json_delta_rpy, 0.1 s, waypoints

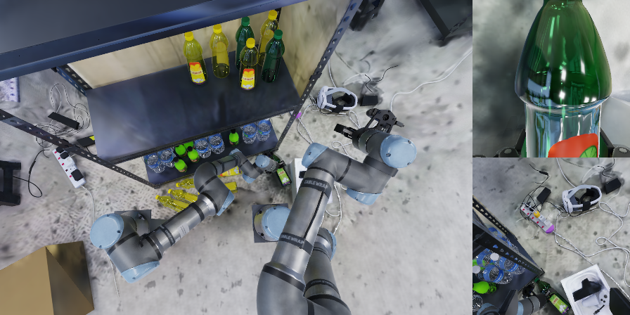R 302 -578 840, 48 -8 -87, -41 -90 -14, 87. L 349 -463 35, 1 -49 -87, 34 -82 46, 65. Camera 3 -151 1677, 26 -1 -97, -4 -100 0

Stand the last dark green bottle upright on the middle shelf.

{"right": {"position": {"x": 0.2, "y": 0.1, "z": 0.0}, "rotation": {"roll": 0.2, "pitch": -0.4, "yaw": 0.4}}, "left": {"position": {"x": -3.0, "y": 0.3, "z": 10.1}, "rotation": {"roll": 0.1, "pitch": 0.0, "yaw": -0.2}, "grip": 0.31}}
